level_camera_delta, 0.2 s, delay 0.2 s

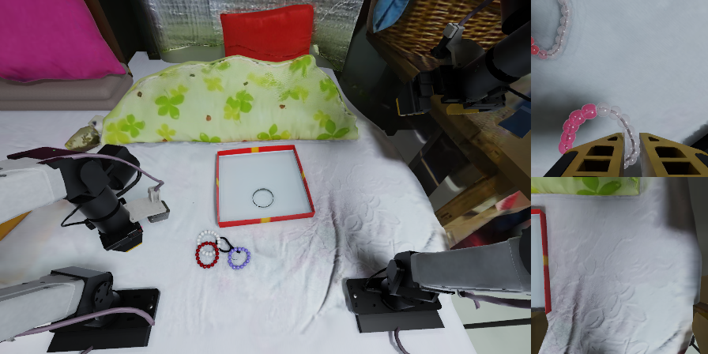R 333 247 371, -3 88 47, 100 -1 7, 94. L -295 497 193, -3 100 -6, 65 -3 -76, 8. Camera 556, 3 79 61, 100 -3 0

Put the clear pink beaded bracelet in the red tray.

R500500500500500500501 L505490510505501498492
